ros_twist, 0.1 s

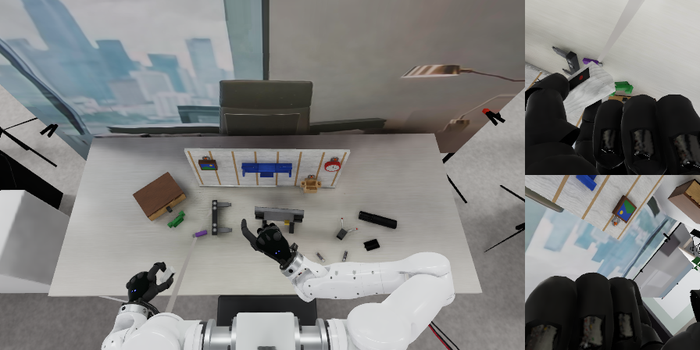R 324 30 259, 55 60 -58, -51 -31 -80, 67, tips -43 -105 199, -31 -192 202, -19 -118 105, -9 -115 98, 5 -116 88. L 204 324 162, 39 -69 -61, 75 62 -22, 26, tips -19 136 200, -13 167 192, -13 122 113, 1 121 103, 13 122 90. Camera 22 -5 1233, 45 1 -89, -2 -100 -2

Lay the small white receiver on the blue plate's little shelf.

right_twist: {linear: {x: 0.000, y: 0.000, z: 0.000}, angular: {x: -0.01, y: 0.00, z: 0.02}}
right_gripper: {position: 0.069}
right_thumb: {thumb_x: 0.000, thumb_y: 0.000, thumb_z: 0.000}
right_index: {index_x: 0.000, index_y: 0.000, index_z: 0.000}
right_middle: {middle_x: 0.000, middle_y: 0.000, middle_z: 0.000}
right_ring: {ring_x: 0.000, ring_y: 0.000, ring_z: 0.000}
right_little: {little_x: 0.000, little_y: 0.000, little_z: 0.000}
left_twist: {linear: {x: -0.022, y: -0.096, z: 0.051}, angular: {x: -0.53, y: 0.02, z: -0.44}}
left_gripper: {position: 0.000}
left_thumb: {thumb_x: 0.000, thumb_y: 0.000, thumb_z: 0.000}
left_index: {index_x: 0.000, index_y: 0.000, index_z: 0.000}
left_middle: {middle_x: 0.000, middle_y: 0.000, middle_z: 0.000}
left_ring: {ring_x: 0.000, ring_y: 0.000, ring_z: 0.000}
left_little: {little_x: 0.000, little_y: 0.000, little_z: 0.000}
